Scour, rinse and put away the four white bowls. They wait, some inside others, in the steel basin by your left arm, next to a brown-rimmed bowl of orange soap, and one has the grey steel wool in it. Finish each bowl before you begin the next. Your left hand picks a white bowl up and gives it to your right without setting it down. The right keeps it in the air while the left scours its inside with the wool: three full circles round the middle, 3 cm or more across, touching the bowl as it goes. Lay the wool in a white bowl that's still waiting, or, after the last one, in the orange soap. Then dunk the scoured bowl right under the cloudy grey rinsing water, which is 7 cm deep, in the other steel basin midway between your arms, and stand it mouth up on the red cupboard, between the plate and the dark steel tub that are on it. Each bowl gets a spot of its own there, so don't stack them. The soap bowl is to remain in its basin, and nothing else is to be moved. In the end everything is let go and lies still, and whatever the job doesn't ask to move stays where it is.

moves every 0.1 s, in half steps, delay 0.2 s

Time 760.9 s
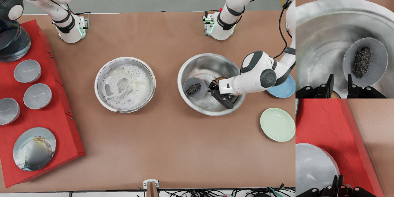C571 R305713303535593501407535496005e351625395 L587733334474594521426467559028e659616413

R503510513
R503510513
R503510513
R503510513
R503510513
R503510513
R503510513
R503510513502504499517
R503510513502504499517
R503510513502504499517
R500504515502504499506
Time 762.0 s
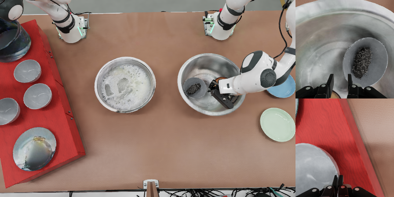C571 R305713302536593501407536496011e351625395 L587733334474594521426467559028e659616413

R498492514
R499482510
R500480508
R502482507
R504486507
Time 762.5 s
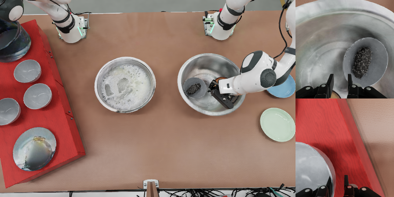C571 R305716303536593501407536497023e351625395 L587733334474594521426467559028e659616413

R506492508
R506496508
R505498505
R501498502
R496488499
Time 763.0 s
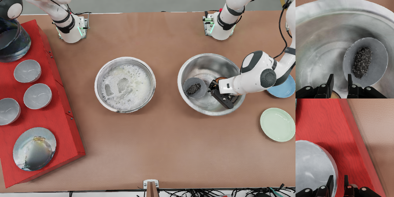C571 R305714304537593500407537497023e351624396 L587733334474594521426467559028e659616413

R492476500
R488446499 L498506501
R483422495 L495510503
R483430494 L495510503
R481426493503500505500 L489522501
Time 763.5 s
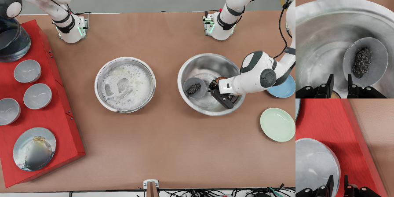C571 R305710305538593500408538497023e351623397 L587733335474594521426467559028e659616413

R481430495505500505500 L485530502498498499500
R481448495506500508500 L484530500
R478460496506500508500 L479540501
R478470496506498508500 L477546502501496498500
R480482499506498508500 L478540498
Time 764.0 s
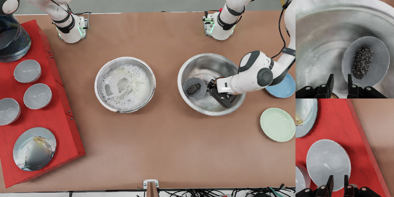C571 R305696304539592498408539498023e350620399 L586736336475595520427468561028e659616413

R480492499506498508500 L477542500502494499500
R480498499506500508500 L478540498502494501500
R482502499506500508500 L480536497502494501500
R482502499506498508500 L480536497503494503500
R482502499506498508500 L480534497503494503500
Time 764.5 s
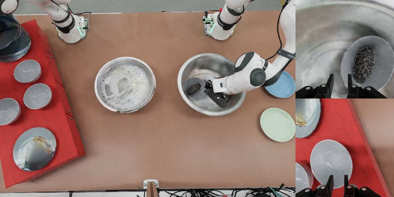C571 R305693304539592498408539497023e349620399 L585741337477595519427470562028e657617411

R486502496504498507500 L480536497503494503500
R489504493503500505500 L481532495503492503500
R494508492 L480532497503492503500
R495510495 L480532497503494503500
R497508497 L481528495503494503500
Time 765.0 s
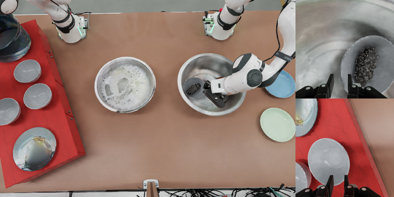C571 R303692305537593500407537498023e349621399 L584745338477595519427470562028e657618410

L483526495503494503500
L483522494503494503500
R502496501 L486520492503494503500
R502494501 L486518492504492501500
R501496502 L486516492504492501500
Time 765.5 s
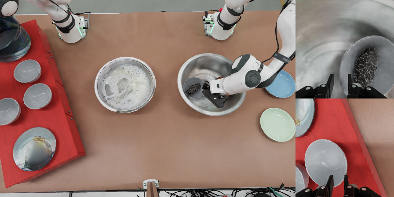C571 R302694304536593501407536498023e348622398 L584746339477595520427470562028e657619408

R501498502 L486514492501494502500
L488508491
R503498503 L494504490
R503498503 L500500494
R503498503 L503498497
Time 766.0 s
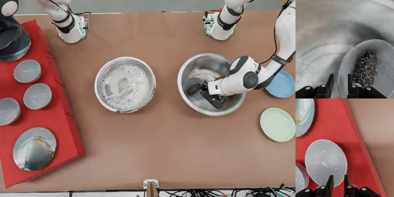C571 R302694304536593501407536498023e348622398 L582749338476595520426469559028e657621407

R503498503 L502496499
R503498503 L502496501
R503498503 L503496503
R503498503 L503496503
R503498503 L503498503
L503498503
L503498503
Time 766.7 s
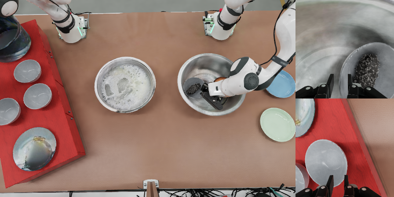C571 R302694304536593501407536498023e348622398 L581749337475595519426468559028e658622406

L501496504
L501496504
L503498505
L503498505
L503498505
